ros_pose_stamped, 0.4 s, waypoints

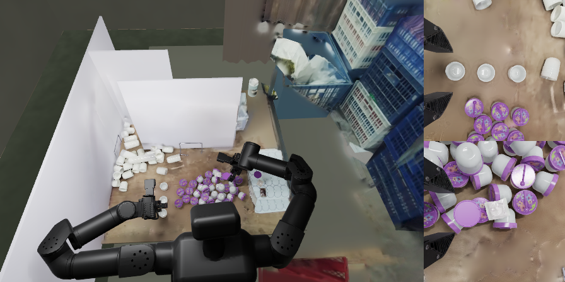R 486 -134 84, 9 18 -98, 93 -35 2, 59. L 285 270 168, 31 0 -95, 6 -100 1, 59. Camera -109 13 1417, 53 -3 -85, -5 -100 0
right_pose: {position: {x: 0.4859, y: -0.1345, z: 0.0843}, orientation: {x: -0.818, y: -0.566, z: -0.090, w: 0.048}}
right_gripper: {position: 0.0589}
left_pose: {position: {x: 0.2850, y: 0.2700, z: 0.1679}, orientation: {x: 0.988, y: 0.029, z: 0.155, w: 0.003}}
left_gripper: {position: 0.0591}

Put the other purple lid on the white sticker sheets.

right_pose: {position: {x: 0.4916, y: -0.1095, z: 0.0891}, orientation: {x: -0.807, y: -0.582, z: -0.089, w: 0.045}}
right_gripper: {position: 0.0596}
left_pose: {position: {x: 0.2849, y: 0.2699, z: 0.1677}, orientation: {x: 0.988, y: 0.029, z: 0.155, w: 0.003}}
left_gripper: {position: 0.0602}
